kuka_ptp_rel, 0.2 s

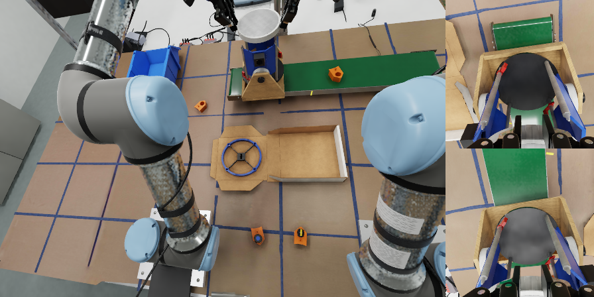R joints 102 -61 55 -91 -75 111, 667 -19 347, 4 30 -95, -99 11 0, 24. L joints -92 -118 -55 -98 73 275, 685 144 347, -3 -30 -95, 100 -10 0, 25. Camera -2 2 859, 40 24 -89, 9 -97 -22

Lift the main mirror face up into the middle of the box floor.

R: PTP_REL {A1 -0.04, A2 -0.95, A3 0.88, A4 0.07, A5 -0.18, A6 0.69}
L: PTP_REL {A1 -0.27, A2 0.38, A3 0.12, A4 -0.71, A5 0.07, A6 0.46}
L: GRIP(24.4)
